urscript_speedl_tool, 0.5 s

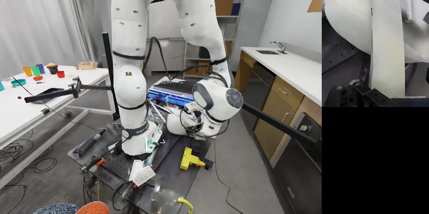R 183 515 620, -18 84 52, 89 -8 44, 88. Camera 588, 0 51 86, 100 0 0

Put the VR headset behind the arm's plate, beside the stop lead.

speedl(in_tool([0.003, -0.028, 0.000, -0.02, 0.00, 0.01]), a=5)
rq_move(0)
